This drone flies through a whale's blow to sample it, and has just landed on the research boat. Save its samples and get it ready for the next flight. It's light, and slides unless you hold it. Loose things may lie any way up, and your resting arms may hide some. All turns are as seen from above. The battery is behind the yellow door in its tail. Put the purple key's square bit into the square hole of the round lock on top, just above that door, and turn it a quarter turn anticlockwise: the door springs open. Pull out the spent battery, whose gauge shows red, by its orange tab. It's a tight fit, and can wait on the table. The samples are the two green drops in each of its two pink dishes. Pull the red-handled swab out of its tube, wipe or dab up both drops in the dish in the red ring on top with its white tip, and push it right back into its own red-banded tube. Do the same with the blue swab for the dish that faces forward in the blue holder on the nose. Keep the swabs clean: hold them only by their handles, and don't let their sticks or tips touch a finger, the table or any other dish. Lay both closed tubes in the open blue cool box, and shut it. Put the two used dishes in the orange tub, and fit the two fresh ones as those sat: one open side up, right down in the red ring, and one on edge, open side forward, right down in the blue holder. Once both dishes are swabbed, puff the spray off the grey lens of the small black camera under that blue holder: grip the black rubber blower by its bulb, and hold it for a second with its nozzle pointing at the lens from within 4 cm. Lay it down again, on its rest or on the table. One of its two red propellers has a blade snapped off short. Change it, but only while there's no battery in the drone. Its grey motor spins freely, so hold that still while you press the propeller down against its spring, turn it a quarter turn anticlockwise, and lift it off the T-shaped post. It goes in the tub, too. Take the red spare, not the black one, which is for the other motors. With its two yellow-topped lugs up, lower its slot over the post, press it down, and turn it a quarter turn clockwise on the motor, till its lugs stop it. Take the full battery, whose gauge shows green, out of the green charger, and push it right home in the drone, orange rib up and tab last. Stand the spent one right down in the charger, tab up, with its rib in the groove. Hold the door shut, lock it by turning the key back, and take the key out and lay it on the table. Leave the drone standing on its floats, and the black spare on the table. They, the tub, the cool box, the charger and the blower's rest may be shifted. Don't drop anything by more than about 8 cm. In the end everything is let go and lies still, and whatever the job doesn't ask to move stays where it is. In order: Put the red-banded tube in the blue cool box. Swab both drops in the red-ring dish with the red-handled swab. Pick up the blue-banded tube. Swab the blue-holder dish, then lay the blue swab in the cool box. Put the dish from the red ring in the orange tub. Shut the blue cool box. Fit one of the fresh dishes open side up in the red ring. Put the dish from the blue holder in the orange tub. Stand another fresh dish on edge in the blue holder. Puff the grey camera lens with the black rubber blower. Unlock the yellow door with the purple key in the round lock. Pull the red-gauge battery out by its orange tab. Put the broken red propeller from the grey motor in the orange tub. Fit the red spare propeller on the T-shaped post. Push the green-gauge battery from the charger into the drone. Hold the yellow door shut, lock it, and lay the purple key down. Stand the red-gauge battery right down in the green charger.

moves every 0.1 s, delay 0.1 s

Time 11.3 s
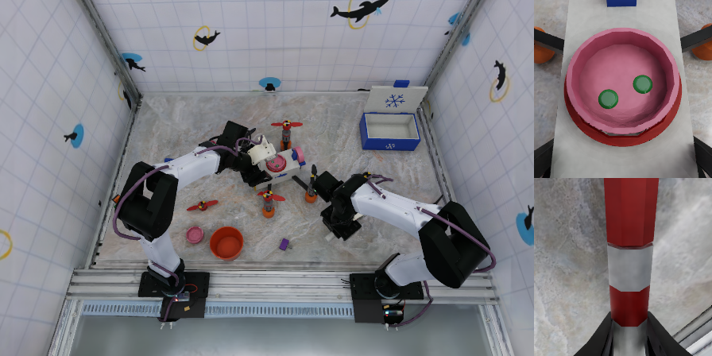C560 R551726330499600497560498420019 L500715380561576522531502405074

R499498506503500500490 L489501495500516502490
R501500504 L489501495500517502490
R501500503 L491501494500514502490
R501500503 L493501494500511502490
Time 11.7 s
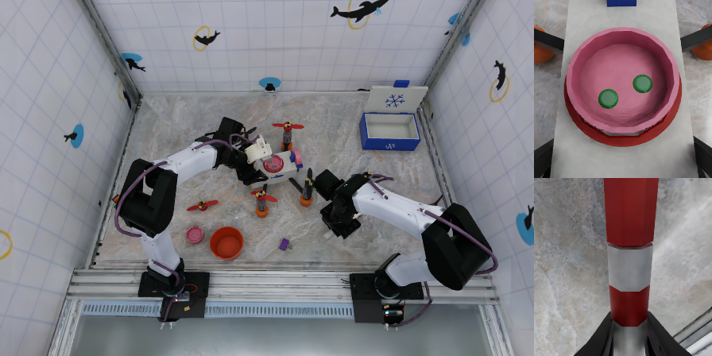C560 R551726331498600498560499420019 L497715381563576516522502403074

R500500503 L495501494499509502490
R500500502 L496501495500508502490
L497500496500507501490
L497500495500506501490
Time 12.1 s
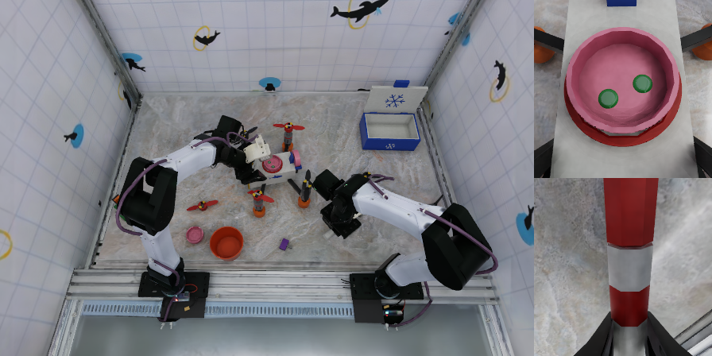C560 R551726331499600499560499420019 L497715380563576514520502402074

L498500496500505501490
L499500496500504501490
L499500497
L500500498
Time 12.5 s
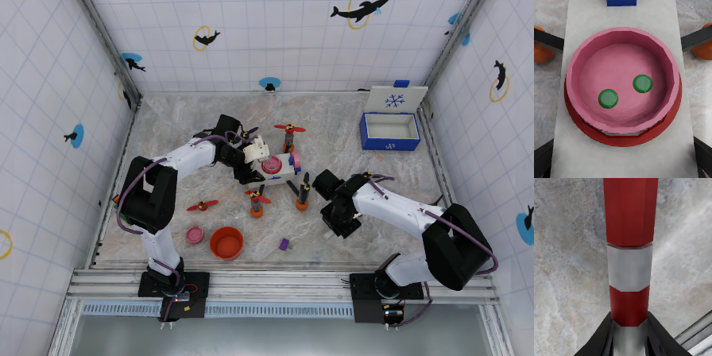C560 R551726332499600499560500420019 L496715380563577511515502401074

hold
hold
hold
hold
R503496502502492500490 L499500500500499500519
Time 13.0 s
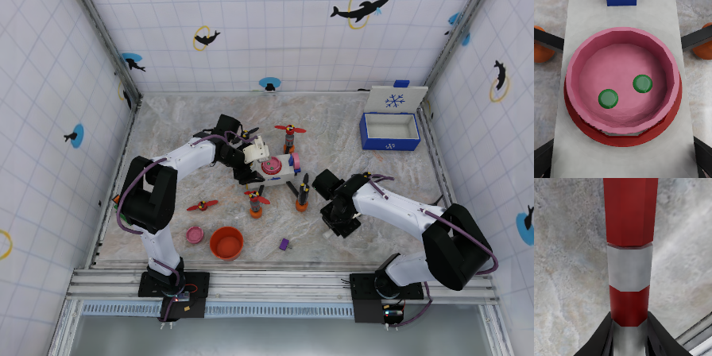C560 R551726332499600499560500420020 L496715379563577511514502401074

R506493504504484501490 L500500500500500500519
R509490505505478501490 L500500500500500500517
R512490505505475500490 L501499502
R513491504505473499490 L494489502500497499500
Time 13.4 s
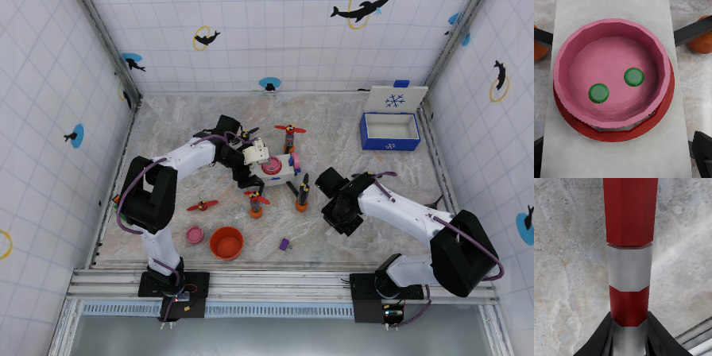C560 R551723334495600505571507430020 L495716378562578509512502401091

R514492502504472498490 L486479501500497499500
R515493501504472497490 L479470499
R516494499504471497490 L475460499501498498500
R516494498503471497490 L487451498496496496500
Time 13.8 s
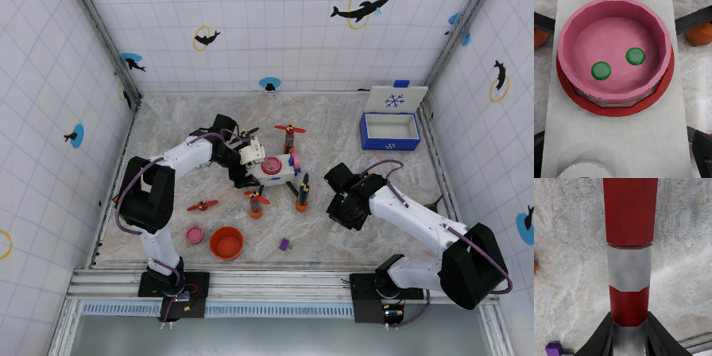C560 R554718337491599513588514454020 L490713378560579508514500401091

R515495498503471497490 L501449495490494494500
R514496496503471497490 L519453489483493493500
R512496496502471497490 L529459483477491492500
R508499494500478498490 L525474482479492494500
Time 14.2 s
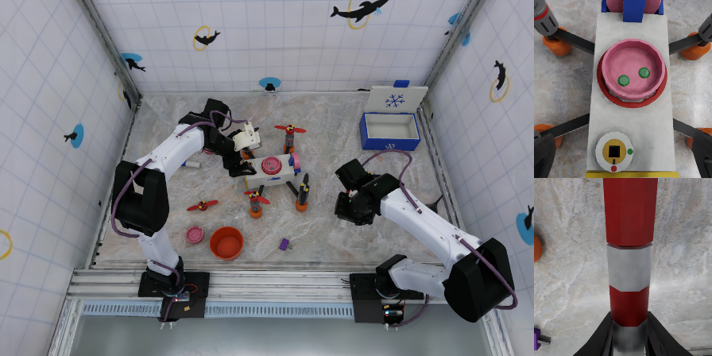C560 R559714339489598519597514480020 L491698380563578507519494402091

R507500494500478499490 L529484479475492494491
R506498495501476500490 L531488477472490495491
R507495497502473501490 L538484478471489494488
R505494496503471501490 L542482477470489494493
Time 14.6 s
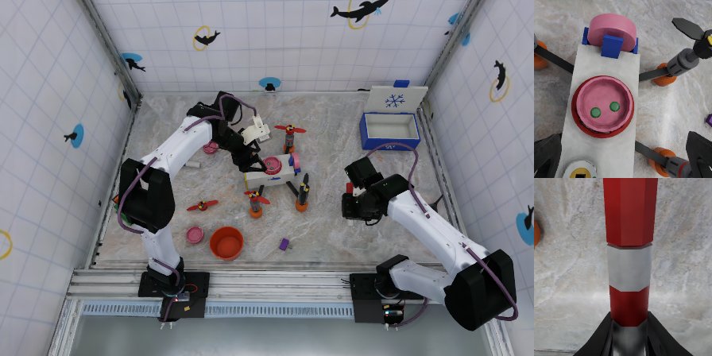C560 R562712340488597522599512501020 L500694375565576496524474406080

R503494496503470502490 L542482478469489494490
R501492497503469502490 L542483479469489495493
R501491498504469503490 L542484478468489495489
R499490499504468503490 L542483478468489495492
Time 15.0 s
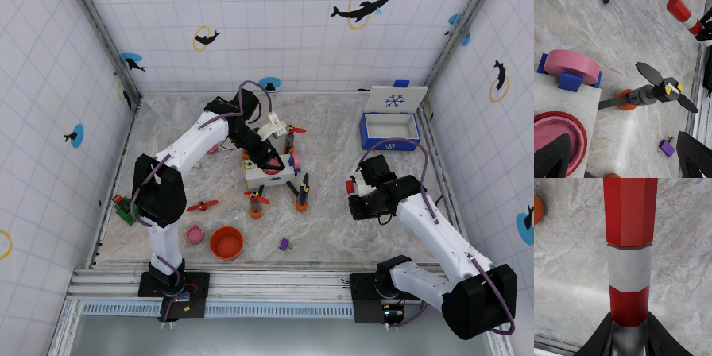C560 R566710340485596522597509524020 L511690371568572485530455416069

R498487501506468504490 L542481478468489495489
R497485502507468505490 L542481479468489495493
R497484502507468505490 L542482480468490496490
R496484502507468505490 L542485481468491496493
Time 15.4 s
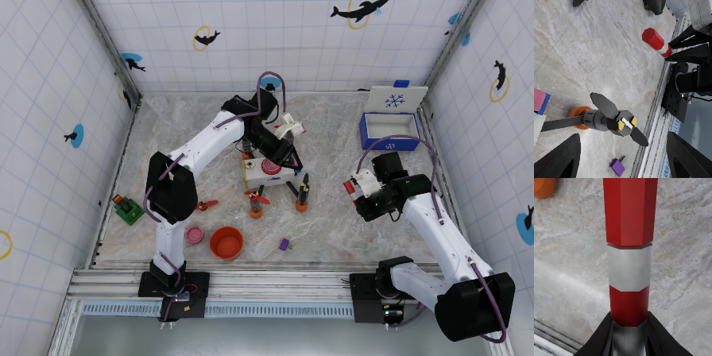C560 R570707341480595523585506552020 L525686365572564472535433435054

R493488501505475505490 L530489487475493497500
R492490500504477505490 L528493488477494497500
R493491499503479506490 L527494491479494497500
R494490501503480506490 L530494492481495496500
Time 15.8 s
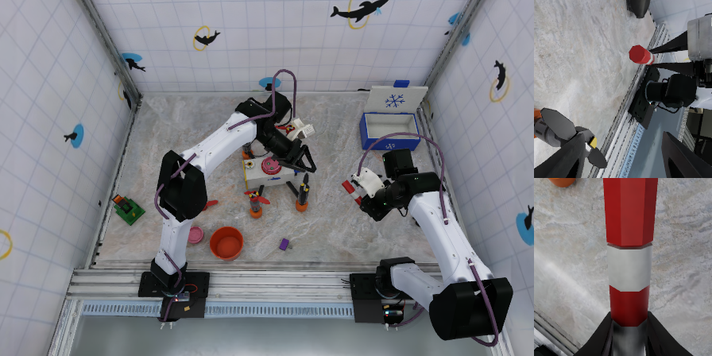C560 R571705341475594523572502569020 L532686362573558464540421454051

R493493501502485506490 L525494494486497495500
R491494500501486506490 L522493496488498495500
R491495499501488506490 L519493497489498495500
R492494500501489506490 L519494497489498495500
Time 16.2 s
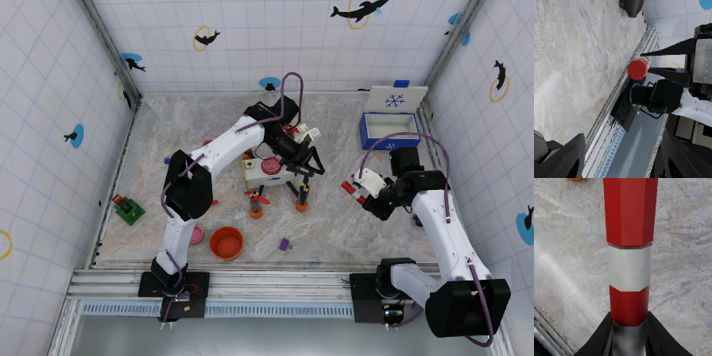C560 R572703342473593523563499577020 L537687360574554460541416464051

R492494501500490506490 L518496495490499495500
R493494501500491506490 L518496495491499495500
R492494501500491507490 L517498495491499496500
R492495500500492507490 L516500495490499496500
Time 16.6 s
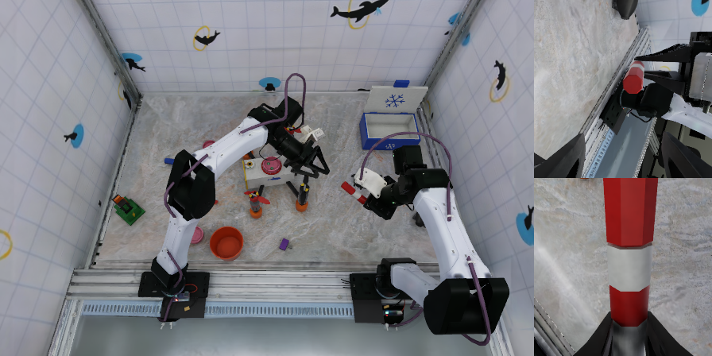C560 R572702342471593523557497582020 L540687359576550458540414470051

R492495500500493507490 L514501495491500497500
R491496500499495507490 L511502496493500497500
R491496500498496507490 L508502496494500498500
R491496500498497507490 L507500497495501497500
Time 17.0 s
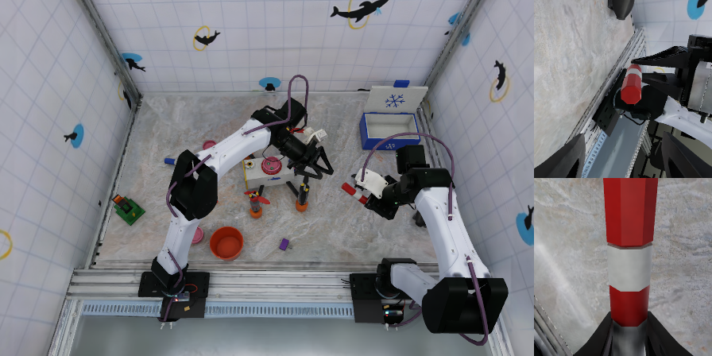C560 R573702342470593522552496586020 L543687359577548457540412474051

R491496501498498507490 L506500496495501497500
R492497500499499506490 L506500496496501497500
R494498500499500504490 L505500497497501498500
R496499499 L503501498
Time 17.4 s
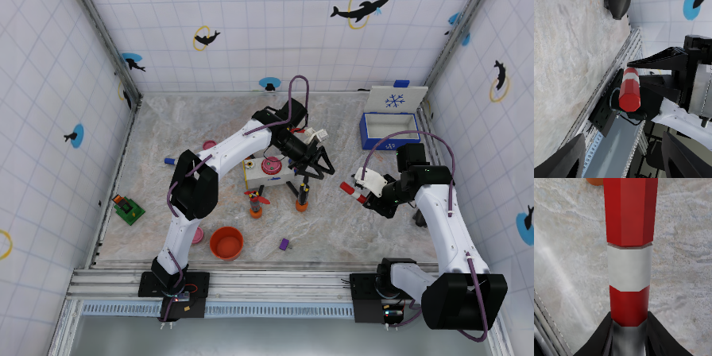C560 R571701342465591521550500586020 L544687358577545455538411476051

L501501499
hold
hold
hold
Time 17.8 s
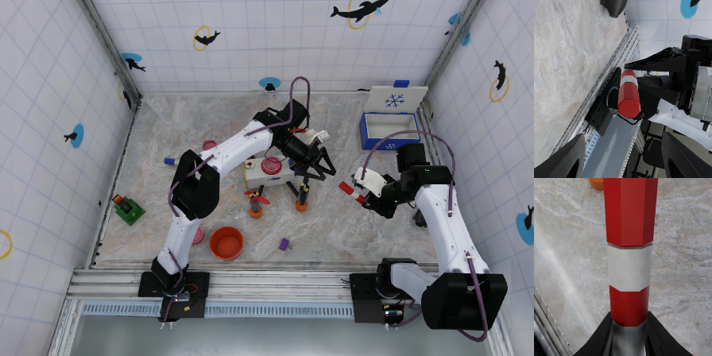C560 R570701342464591520550500587020 L544687358577544454538410477051

hold
L509503497499499500500
L519505494499498500500
L518505494
L519505493499497500500
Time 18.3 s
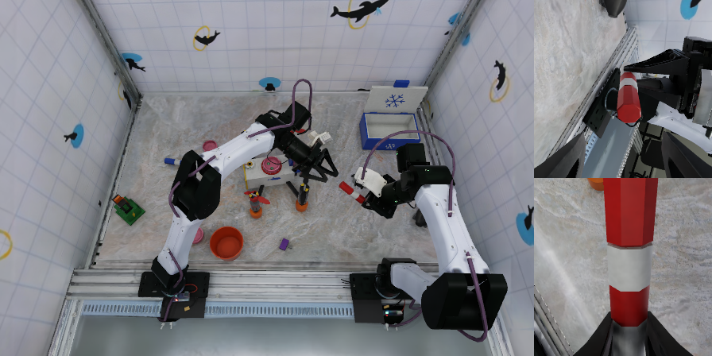C560 R570701342464591520551501586020 L548688355577543453537410479051

L516506497498496501500
L514507499498496502500
L514503499500497501500
L512505500501497501500
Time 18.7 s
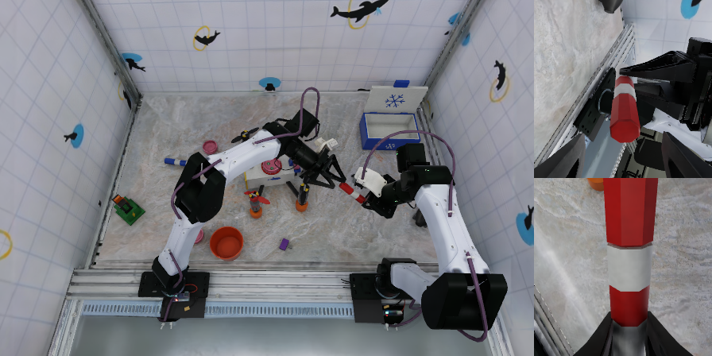C560 R570701342464591520551501586020 L552689353578541452538409483051

L511507500502497502500
L509509501502497502500
L508509502502497502500
L507509501501497502500
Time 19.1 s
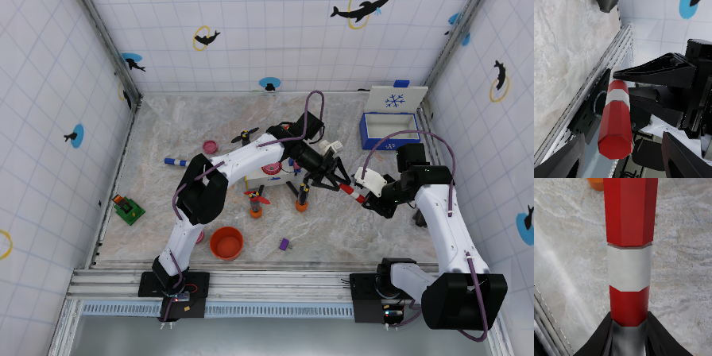C560 R570701342464591520551501586020 L555690351578541452538409484051

L506508500500498503500
L505507500500498503500
L504505502501498502500
L503503504502498502500
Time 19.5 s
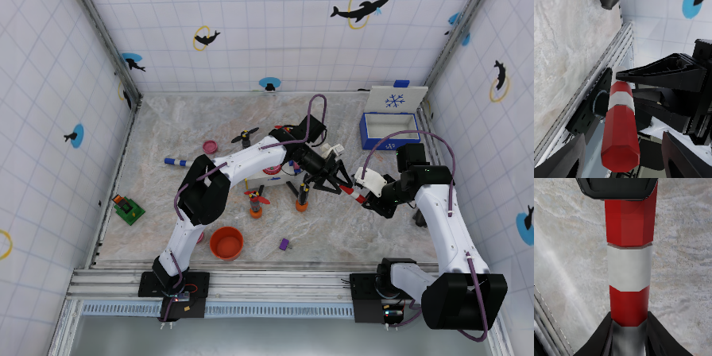C560 R570701342464591520551501586020 L556691350577541451539409486051

L502502505503498501500
L502502504503498501500
L502502504503498501500
L502501504503498501500
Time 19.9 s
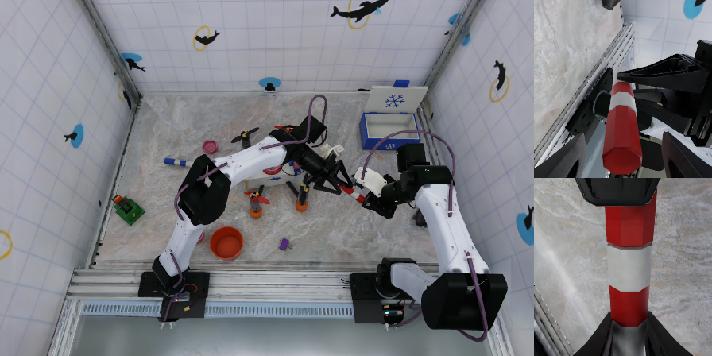C560 R571701342464591520551501586020 L556692350577541452540409486051

L502500503
L502500502
L501498501
L501498501
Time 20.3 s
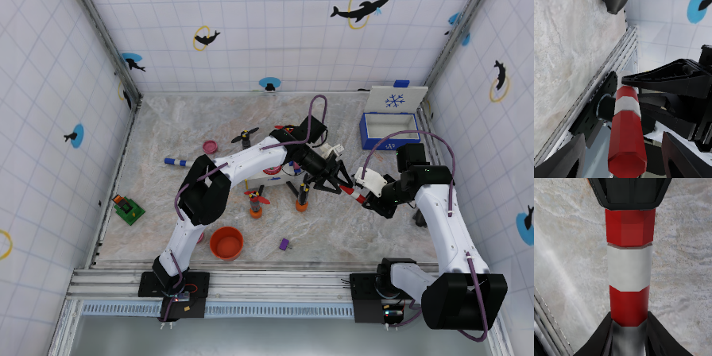C560 R571701342465591520551501586020 L556693351577543454541410485051

L501498501
L501497500
L500497500
L500498500
L500498500
L500498500
L500498500
L500498500500500499460
L500498500500500499460
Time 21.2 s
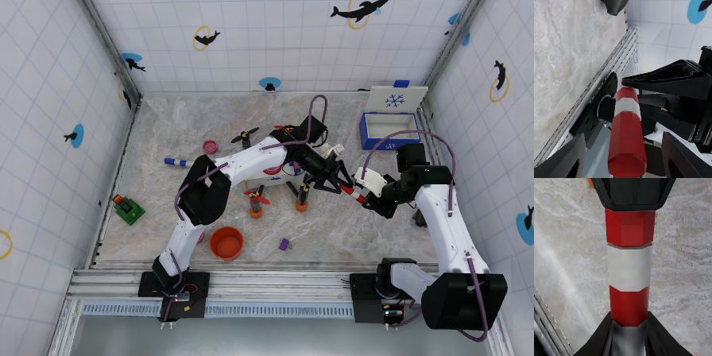C560 R571701342465591520551501586020 L556693351578543454541410485031

L500498500500500499470
L499499500499500500481
L499499500500500500481
L499499500500500500481
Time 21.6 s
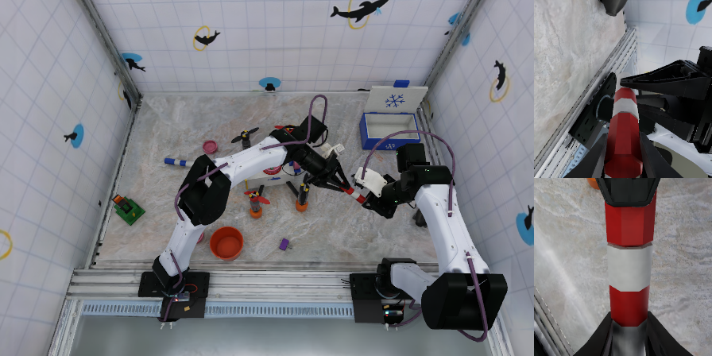C560 R571701342465591520551501586020 L557692351578543454541410485020

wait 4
L495497502
L490495505
L487492507
L483490508
L479488510
L477487511
L472485513
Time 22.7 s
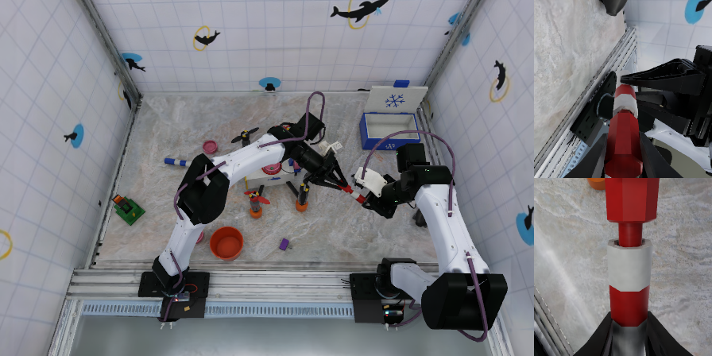C560 R571701342464591521551501586020 L553691353578543454541410486020

L470481514
L466479515
L464479516
L463480515
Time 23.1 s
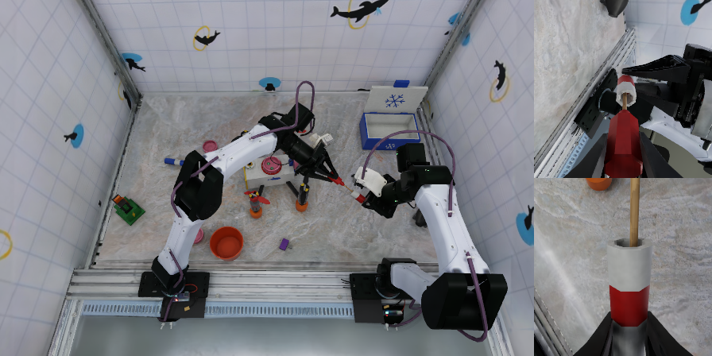C560 R571701343465591521551500586020 L546687358578542454541410486019

L464480515
L462481515503500502490
L460485514505499505490
L456493508507498510490
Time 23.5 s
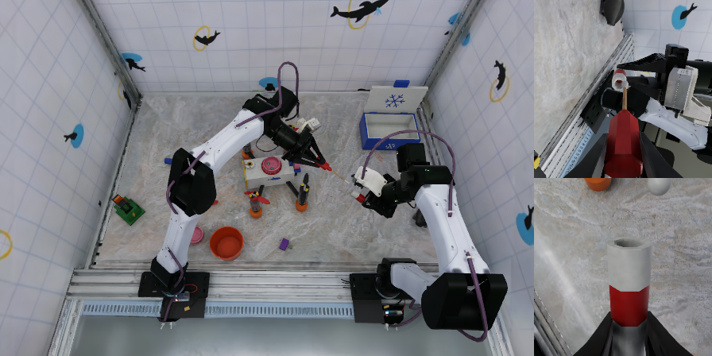C560 R571701343465591521551500586020 L538679364579544458540410482019

L452496505509496515490
L460495501509497513490
L457484501513496512490
L454478501516496512490
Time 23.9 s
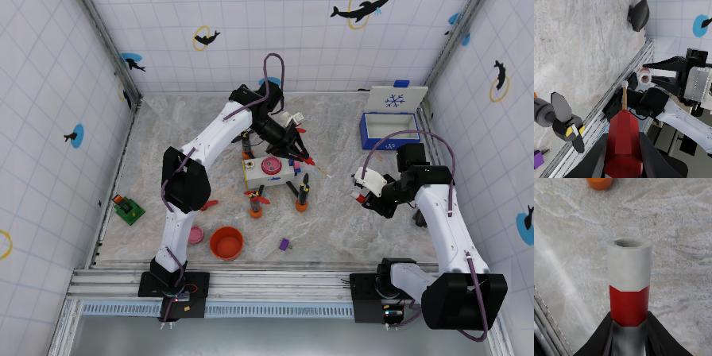C560 R571701342465591521551501586020 L526680369575557466552417477019

L459479500513496511490
L455484501513496513490
L452490503514495515490
L459492501512497513490
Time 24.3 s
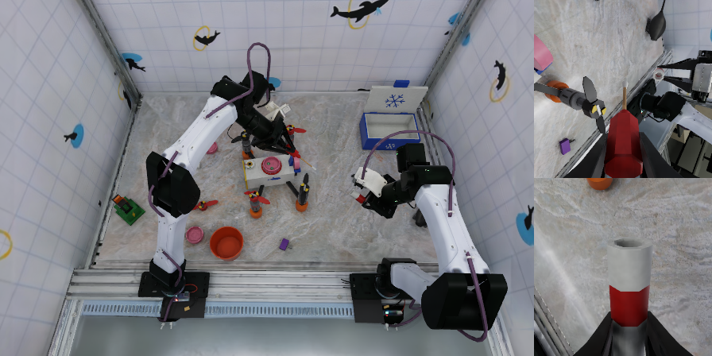C560 R571701342465591520551501586020 L516676372570568479561427470019

L455492502513496515490
L452495502513496517490
L459499500510497514490
L458500500510497515490
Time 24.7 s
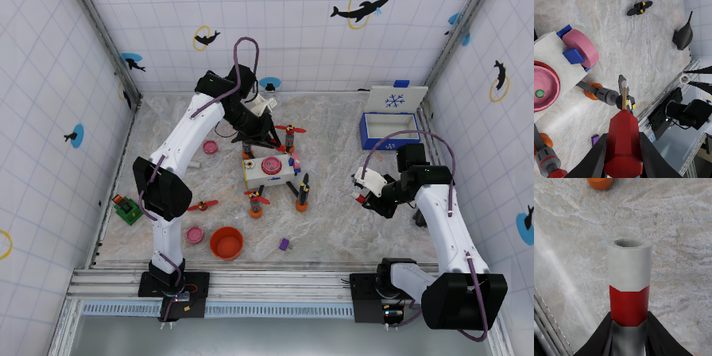C560 R571701342465591520551501586020 L507673375564576491569438464019

L460501499510497515490
L462501500510497515490
L469500498508498512490
L476504497506499510490
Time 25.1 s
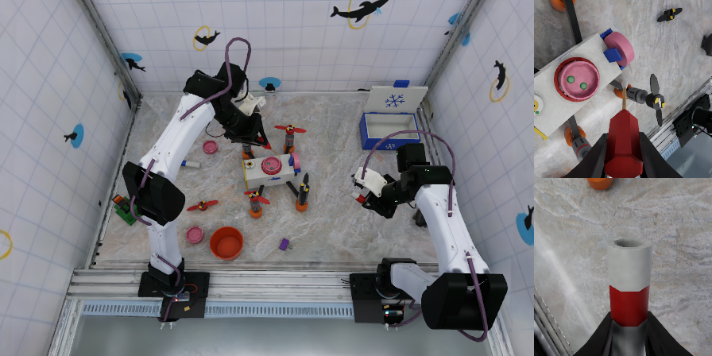C560 R571701342465591520551501586020 L497674377554584502578451462019

L481509496505499509490
L484510496505499508490
L487506498506500505490
L491503500506501503490
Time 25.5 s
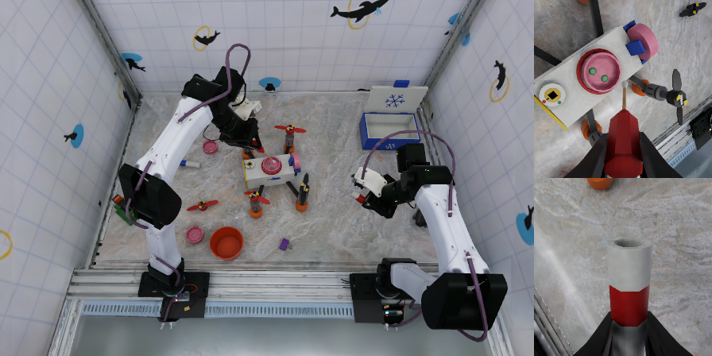C560 R571701342465591520551501586020 L494678376548588503582456463019

L493502500505501502490
L494503499505501501490
L493504498504501501490
L493500497504501501490
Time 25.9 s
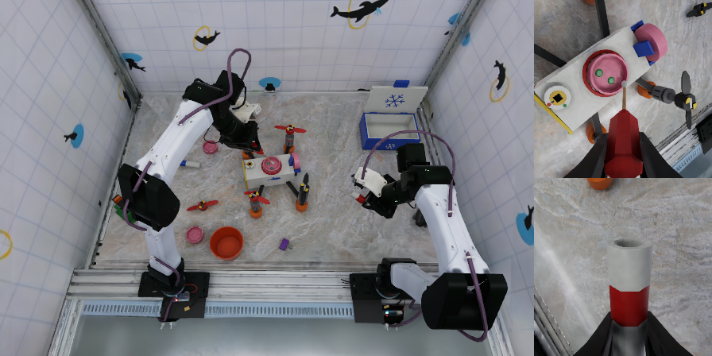C560 R571701342465591520551501586020 L494681377547588503582457462019

L494495498505501501490
L494494498504501501490
L493494497504501501490
L493494497503501501490
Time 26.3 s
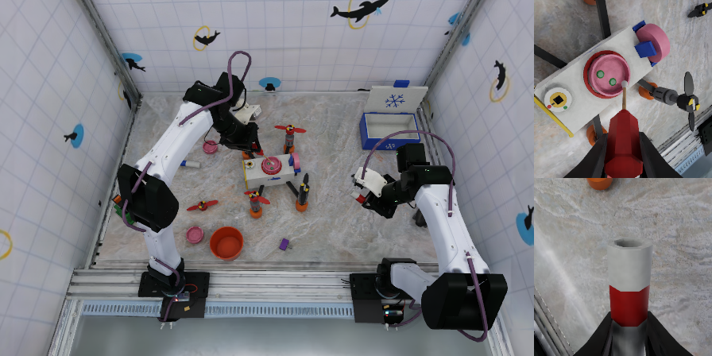C560 R571701342465591520551501586020 L494682377548588504582457462019

L493494497503501501490
L494495497503501501490
L495498498
L496501499
